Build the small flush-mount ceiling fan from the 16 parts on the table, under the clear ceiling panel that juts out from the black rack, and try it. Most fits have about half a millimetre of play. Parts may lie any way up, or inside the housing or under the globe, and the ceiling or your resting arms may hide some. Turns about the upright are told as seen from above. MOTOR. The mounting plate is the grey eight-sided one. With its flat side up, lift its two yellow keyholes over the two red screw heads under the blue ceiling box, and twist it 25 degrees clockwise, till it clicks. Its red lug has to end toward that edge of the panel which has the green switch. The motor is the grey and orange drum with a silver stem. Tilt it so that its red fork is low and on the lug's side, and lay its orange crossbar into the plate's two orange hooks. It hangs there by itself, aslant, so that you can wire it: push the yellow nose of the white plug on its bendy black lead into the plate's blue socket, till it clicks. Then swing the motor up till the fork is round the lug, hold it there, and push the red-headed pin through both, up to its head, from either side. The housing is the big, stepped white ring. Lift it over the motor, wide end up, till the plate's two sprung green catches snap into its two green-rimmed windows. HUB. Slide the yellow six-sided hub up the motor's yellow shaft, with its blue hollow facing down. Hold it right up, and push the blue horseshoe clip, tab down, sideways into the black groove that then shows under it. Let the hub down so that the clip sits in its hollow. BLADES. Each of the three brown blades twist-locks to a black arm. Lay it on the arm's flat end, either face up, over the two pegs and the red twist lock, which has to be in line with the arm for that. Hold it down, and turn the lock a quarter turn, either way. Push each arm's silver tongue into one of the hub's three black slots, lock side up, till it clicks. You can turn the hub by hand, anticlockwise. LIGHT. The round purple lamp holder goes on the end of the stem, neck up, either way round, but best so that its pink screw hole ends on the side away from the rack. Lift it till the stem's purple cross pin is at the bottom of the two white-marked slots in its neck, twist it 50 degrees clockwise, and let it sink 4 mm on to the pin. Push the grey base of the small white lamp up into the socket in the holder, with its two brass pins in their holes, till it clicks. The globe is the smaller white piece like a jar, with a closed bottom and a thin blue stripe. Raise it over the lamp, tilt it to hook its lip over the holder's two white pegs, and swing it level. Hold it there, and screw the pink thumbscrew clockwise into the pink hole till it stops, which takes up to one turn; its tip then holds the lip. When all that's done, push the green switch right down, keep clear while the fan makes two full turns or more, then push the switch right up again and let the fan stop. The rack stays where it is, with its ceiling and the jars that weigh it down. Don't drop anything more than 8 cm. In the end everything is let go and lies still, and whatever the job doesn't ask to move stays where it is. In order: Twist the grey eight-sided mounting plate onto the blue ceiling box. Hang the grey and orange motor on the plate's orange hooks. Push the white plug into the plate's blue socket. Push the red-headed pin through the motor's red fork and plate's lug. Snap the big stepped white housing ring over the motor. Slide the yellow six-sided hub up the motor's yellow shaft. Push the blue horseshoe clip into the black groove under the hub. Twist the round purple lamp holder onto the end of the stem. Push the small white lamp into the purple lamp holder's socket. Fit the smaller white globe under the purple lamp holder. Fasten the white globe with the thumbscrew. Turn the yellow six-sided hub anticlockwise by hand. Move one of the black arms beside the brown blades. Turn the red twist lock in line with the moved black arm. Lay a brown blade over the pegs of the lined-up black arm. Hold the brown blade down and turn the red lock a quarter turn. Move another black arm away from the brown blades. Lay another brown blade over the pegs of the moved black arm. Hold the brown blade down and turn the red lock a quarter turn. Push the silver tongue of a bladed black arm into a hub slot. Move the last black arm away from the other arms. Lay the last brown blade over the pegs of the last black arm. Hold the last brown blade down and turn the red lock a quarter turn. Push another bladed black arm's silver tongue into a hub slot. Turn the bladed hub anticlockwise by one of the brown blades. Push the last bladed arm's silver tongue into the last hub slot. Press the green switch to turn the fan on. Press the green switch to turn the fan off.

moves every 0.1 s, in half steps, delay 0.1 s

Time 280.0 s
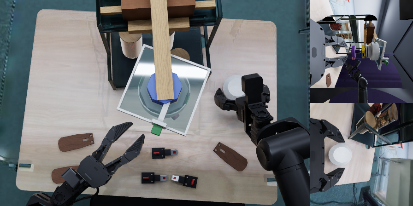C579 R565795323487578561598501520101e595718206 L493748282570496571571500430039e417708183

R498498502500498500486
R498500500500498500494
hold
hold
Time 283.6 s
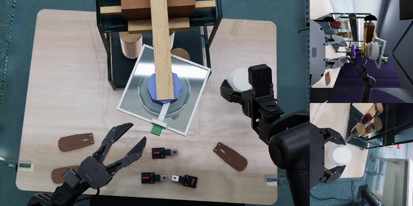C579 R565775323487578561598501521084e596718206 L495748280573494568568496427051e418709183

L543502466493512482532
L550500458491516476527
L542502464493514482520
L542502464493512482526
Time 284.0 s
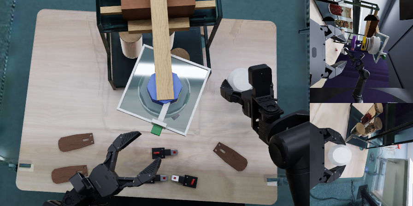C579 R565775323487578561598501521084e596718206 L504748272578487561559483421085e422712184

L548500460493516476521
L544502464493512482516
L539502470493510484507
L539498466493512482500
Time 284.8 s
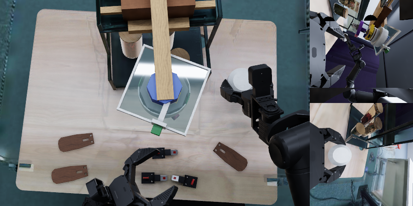C579 R565775323487578561598501521084e596718206 L517749260583473549539465415108e432717186

L523500481496506490500
L519500483498504492500
L515500487498504494500
L514500491498504496500
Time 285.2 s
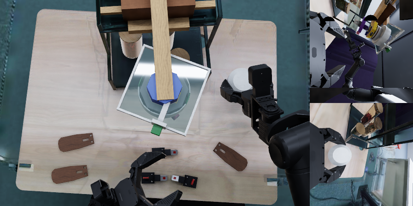C579 R565775323487578561598501521084e596718206 L521748257583469547534461414108e435718186

L512500491498502496500
L512498491498502494500
L512500489498502494500
L510500492500502496500
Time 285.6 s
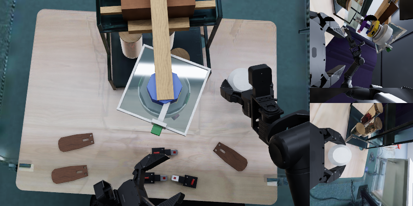C579 R565775323487578561598501521084e596718206 L523748256583467546531459414108e437719186

L508498496e498502510
L504498498e494502510
L504500496
hold
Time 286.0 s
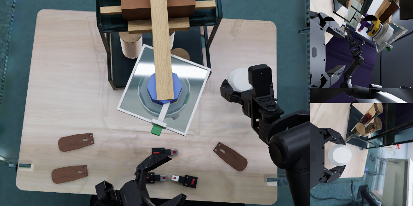C579 R565775323487578561598501521084e597718206 L524748255583466545530459414108e437719187

hold
hold
Re526490509
Re553478516
R508504500e565470523
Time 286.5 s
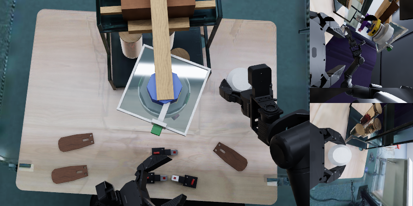C579 R564775323486578561598502520084e599716207 L524748255583466545530459414108e437719187

R508506500e565466525
R506506498e561464527
R506504498e557460530
R506504498e555458532
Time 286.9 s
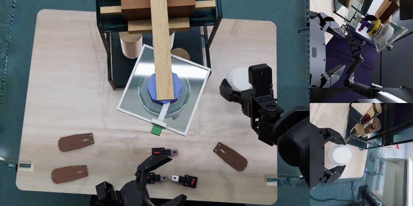C579 R564775323486578561598502520084e612710212 L524748255583466545530459414108e437719187

R508504500e552456536
R508506500e548452538
R508506500e544450540
R508504500e529464531
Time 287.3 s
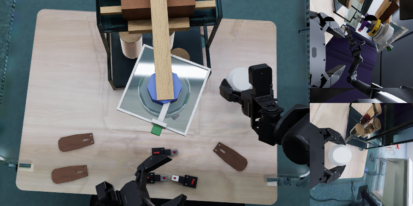C579 R564775323486578561598502520084e621702218 L524748255583466545530459414108e437719187

R508502500
R504502500
R504504498
R504504498
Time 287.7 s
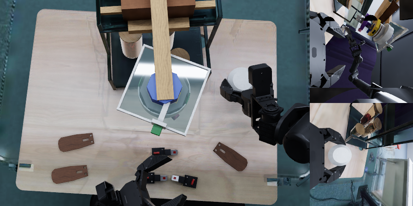C579 R565775323486578561598501521084e624698222 L524748255583466545530459414108e437719187

R504504498
R504504498
R504504498
R506502500
R504502500
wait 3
R491494484495504514490
R481488471489508530490
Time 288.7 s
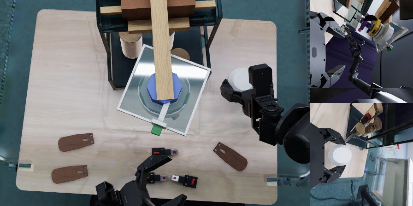C579 R565775322485578561598503520084e625698221 L524748255583466545530459414108e437719187

R478482465488508537490
R478482465488508537490
R478482465488510537490
R478484463488510537490
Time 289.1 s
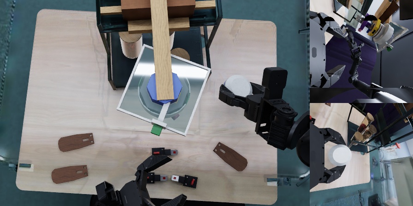C579 R560772316469577555595529513084e629695216 L524748255583466545530459414108e437719187

R478484463488508537490
R478484463488508537490
R480482465488508537490
R478484463486508537490
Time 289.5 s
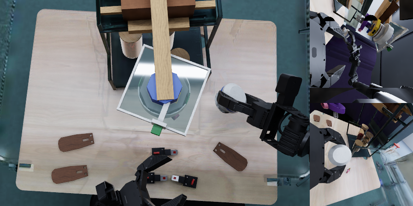C579 R554768309452571551584554503084e632693210 L524748255583466545530459414108e437719187

R480484463486510537490
R478484463488510537490
R478484461488508537490
R476484461486508537490
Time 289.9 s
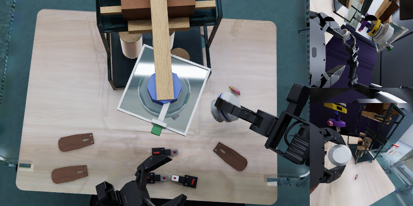C579 R549765301437561548566575493084e634691204 L524748255583466545530459414108e437719187

R480486463486510535490
R480486463488510537490
R478486463488508537490
R480486463486508537490
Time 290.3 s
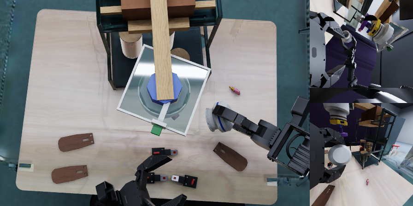C579 R545761294425547548544588482084e634690199 L524748255583466545530459414108e437719187

R476484463486508537490
R476486463486508537490
R476484463486510539490
R476484463486510539490
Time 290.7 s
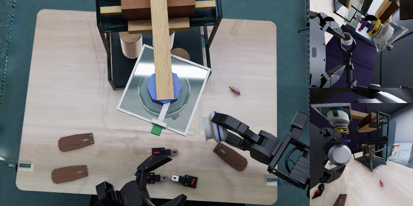C579 R540757287418530549518594471084e633691195 L524748255583466545530459414108e437719187

R474486459486508537490
R474484461486508537490
R474484461486508539490
R474484461486508539490
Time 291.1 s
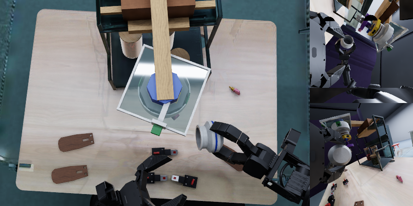C579 R536754280415513552491592462084e630693191 L524748255583466545530459414108e437719187

R476484463486510539490
R476484463486510539490
R474484461486508539490
R474484463486508539490
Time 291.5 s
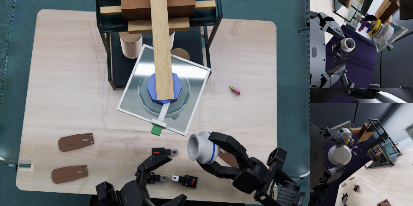C579 R531750273418495557465582455084e626698187 L524748255583466545530459414108e437719187

R479484467488508535490
R481488471489508530490
R485488479491506524490
R489494486495504514490
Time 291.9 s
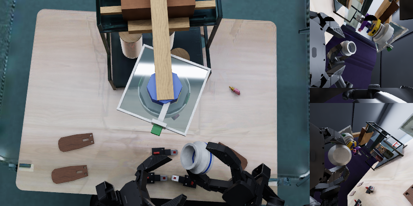C579 R527747267423482562445568452084e620702184 L524748255583466545530459414108e437719187

R494492490497502512490
R491492488495502514490
R491492488495504514490
R492490490495504514490
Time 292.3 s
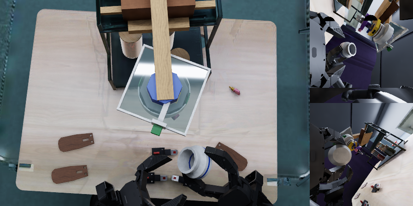C579 R526746264426478564439562451084e617704183 L524748255583466545530459414108e437719187

R491490488495504514490
R491492488497504514490
R496496492498502508490
R498498496
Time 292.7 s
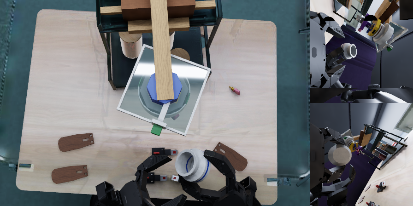C579 R524745262430473566433555451084e615705182 L524748255583466545530459414108e437719187

R500496502
R500496502
R500496502
R500496502
R500496502
R500496500
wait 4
L516492509498502498500
L531486519
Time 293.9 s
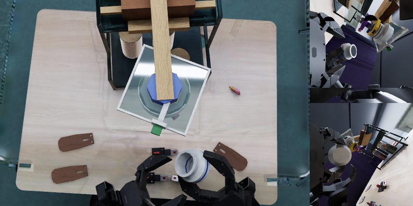C579 R524745262430473566432555451084e614705182 L524749255583466545530458414108e438719187

L533480519500502496500
L525484515
L523488511500502496500
L518488509
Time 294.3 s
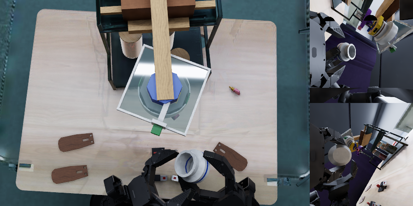C579 R524745262430473566432554451084e614705182 L529746259582465545528457414108e439720189

L516492507
L512496505
L508494504e493502514
L506496504e491502516
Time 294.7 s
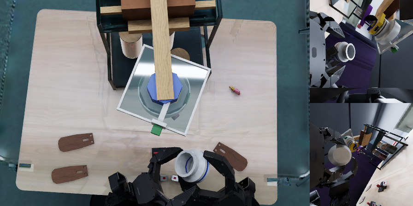C579 R524745262430473566432554451084e614705182 L532745260582464545528456414108e441721190

L508496502
L508498502
L508496502
L508496504
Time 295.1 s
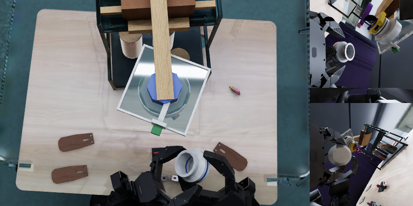C579 R524745262430473566432554451084e614705182 L533744261582465545528457414108e440721192

L506496502500502498479
L502498500500502500479
L500500500500500500482
L500500498500500500492
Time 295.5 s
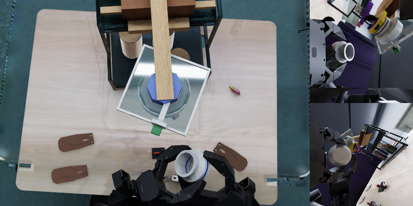C579 R524745262430473566432554451084e614705182 L534744261582464544527456414092e440722193

hold
hold
hold
hold
L500500500500500500483
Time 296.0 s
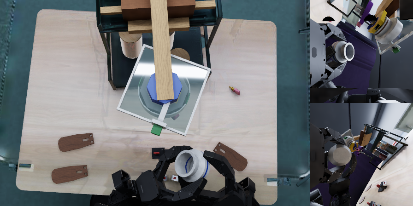C579 R524745262430473566432554451084e614705182 L534744261582464544527457414087e440722192

L500500500500500500483
L500500500500500500486
L500500500500500500487
L500500500500500500487
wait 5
R500500500500500500514
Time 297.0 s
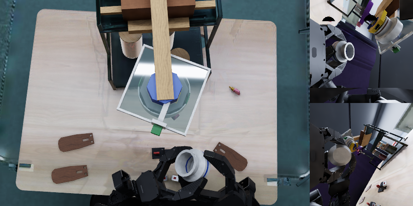C579 R524745262430473566432554451084e614705182 L534743261582464544527457414084e440722192

hold
R500500500500500500496
R500502502500500500492
R500502502498500500490
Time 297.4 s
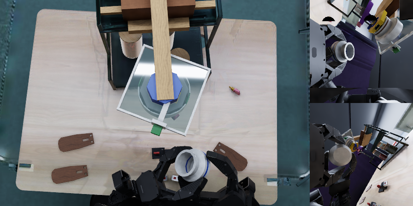C579 R524745262430472566432554451090e614705182 L534744261582464544527457414084e440722192

R502504502
hold
hold
hold
R502504502500500498512
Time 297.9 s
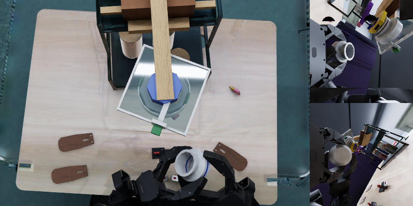C579 R524744262430473566432554450084e615705182 L534744261582464544527456414084e440722192

R502502502500500498512
R500502502500500500510
hold
hold
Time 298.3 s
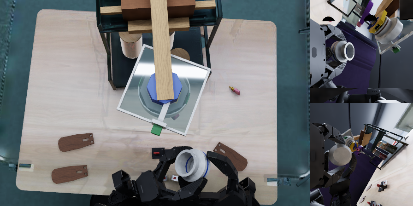C579 R524745262430473566432554450095e615705182 L534744261582464544527457414084e440722192

hold
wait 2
R515504487
R527510477
R527516473
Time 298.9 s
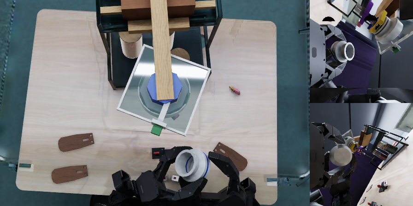C579 R525745261430472566432554451096e615705182 L534744261582464544527457414084e440722192

R521512479
R519508483
R517508485
R513508487
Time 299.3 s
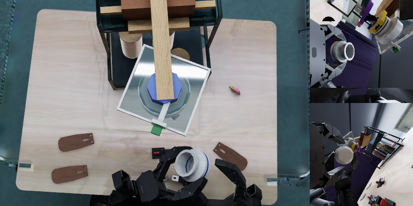C579 R529747257430472566432554450096e616704181 L534744261582464544527457414084e440722192

R511508487
R514506489
R514506489
R512506491
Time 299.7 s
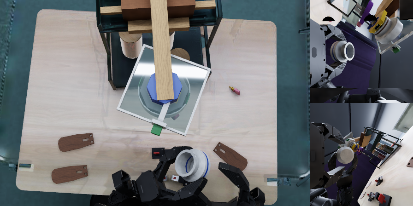C579 R532748255430472566432554450096e617703181 L534744261582464544527457414084e440722192

R506504494
R504502498
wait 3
R508508510510498490494 L485524513501502512490
R515514519517498479494 L467548523501504524490
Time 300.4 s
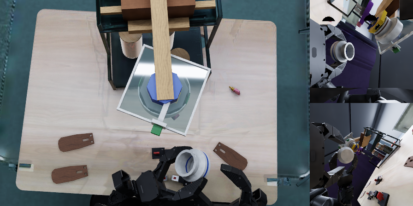C579 R533748254429473565433555450095e618703181 L534744261583465544527457414084e439721193

R517514527517500479495 L461548528501502524490
R515512525517498481490 L465544528503502524490
R515514525521496479492 L465548530503504528490
R517512525517498481493 L463542532503502524490
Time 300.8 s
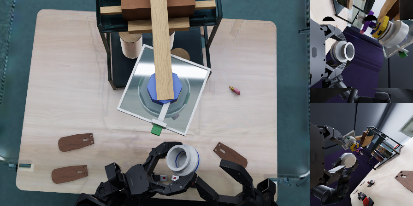C579 R535752258425475561443570457087e619702183 L528754265589480541532463413084e432720196

R517512527517498479489 L466538536503504524490
R517514525521496477491 L468544539505506528490
R517510525519498481494 L466534542507502524490
R517512525517498481490 L472530547507502522490
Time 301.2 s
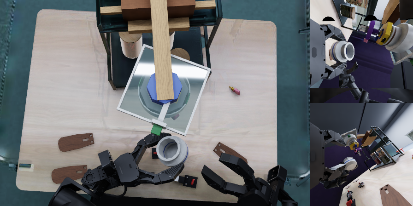C579 R539754262420479556455582466077e621702186 L521763272592496538536471411084e424718202

R517516525519496477492 L472534551507506526490
R517510525517498481493 L472526553507504522490
R515510525517498481489 L479518559511504522490e491496530
R513514523519498479491 L487518565511506524490e496498536
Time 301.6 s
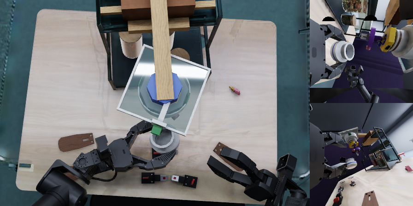C579 R542758266416484552467591475068e623701189 L517770280593509535536481409084e420716208

R515510525519498481493 L485508569511502520490
R513508523517498483490 L491500568513504517490
R515510525517498481492 L499502570513506519490
R515510525517498481494 L499498578515506519490
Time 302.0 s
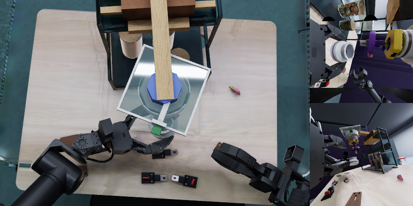C579 R544761270414490549481597487057e624700191 L516772292592520532534494406084e420716215

R519514529521496475490 L498498546509504512490
R521518533525496471491 L497500518
R524516537529496471486 L498504500
R522518535527496471490 L496504500
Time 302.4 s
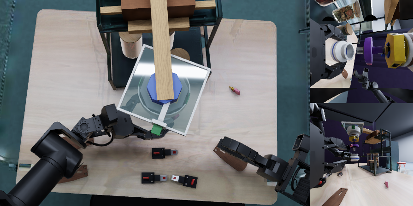C579 R548764276411498546499600502047e625699193 L516771300592524531532501405084e420715221

R524518537527496471486 L496502502
R524518537527496471490 L496502502
R524518537527496471486
R524520535527496471490
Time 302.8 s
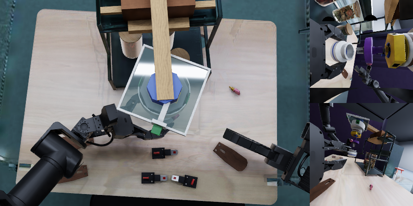C579 R553768282410508543519596521032e626699196 L516771300592524531532501405084e420715221

R524520535527496471493
R524522535527496471500
R524522535527496469500
R522520535525496471500
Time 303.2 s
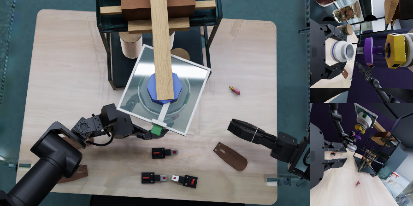C579 R558773289412519543538583540025e626699198 L516772300592525531532501405084e420715221

R521520533525496471500
R524520535527496471500
R519520533527496471500
R520522535527496471500
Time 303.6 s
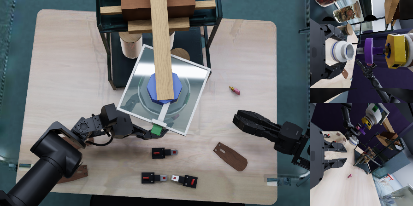C579 R562777296416530545553564556025e626700201 L516772300592525531532501405084e420715221

R520520535525496473500
R522520535525498473500
R522520535527498471500
R519522533527496471500
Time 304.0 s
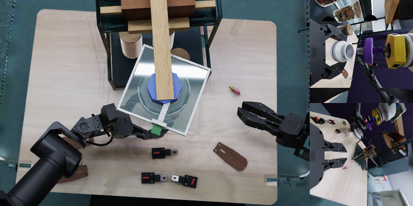C579 R567782303422538549562540567025e624701203 L516772300592525531532501405084e420715221

R517518531523496475500
R515516527519498479500
R513512523517498483500
R505508512510498490500
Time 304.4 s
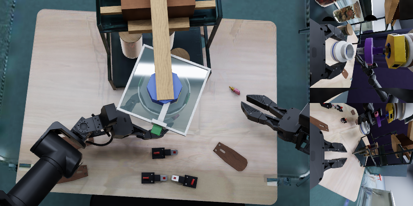C579 R571785308428544554565518574025e622703206 L516772300592525531532501405084e420715221

R505506512508500492500
R505506512508498492500
R505506512508498492500
R505504512508500494500
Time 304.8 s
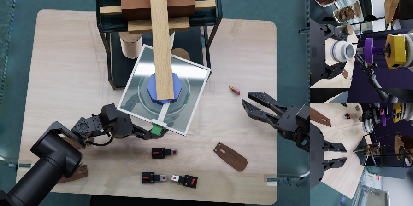C579 R572787310430545555565509575025e621704207 L516772300592525531532501405084e420715221

R502504510506500494500
R502506508506500494500
R504502510508498494500
R502504506506500496500
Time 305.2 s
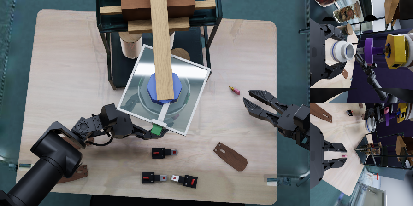C579 R574788312432546557565502576025e620705208 L516772300592525531532501405084e420715221

R500502504
hold
hold
hold
